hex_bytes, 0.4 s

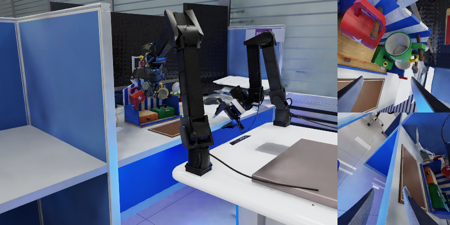R 216 347 1184, -77 36 -52, -59 -70 40, 50. L -56 206 1231, -1 65 76, 27 -73 63, 85. Camera 365, 0 25 97, 100 0 0

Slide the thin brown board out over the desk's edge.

88472499982B8A864E6EB6EA73C8849DD7B89B9063
